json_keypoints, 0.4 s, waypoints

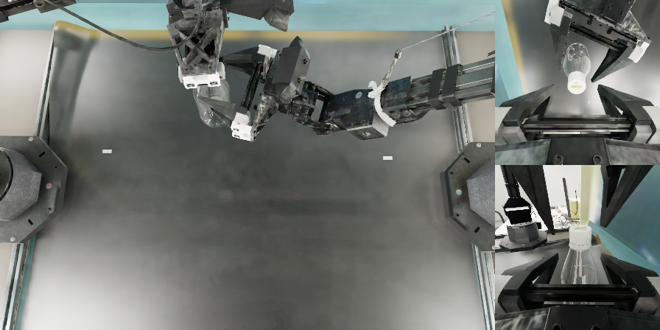R 162 71 162, 28 96 -1, 96 -28 1, 67. L 165 74 218, 1 -2 -100, -99 -10 -1, 68. Camera -134 0 704, 27 1 -96, 2 -100 -1
{"right": {"points": [128.5, -44.5, 163.1, 120.5, 82.9, 162.2, 203.8, 58.6, 162.8]}, "left": {"points": [163.9, 76.2, 338.0, 121.3, 69.8, 217.8, 208.4, 78.6, 218.3]}}

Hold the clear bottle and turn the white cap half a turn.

{"right": {"points": [128.6, -41.0, 159.3, 121.2, 86.4, 157.2, 204.4, 61.6, 157.6]}, "left": {"points": [164.0, 76.2, 327.3, 120.3, 72.4, 207.3, 207.5, 81.3, 207.3]}}
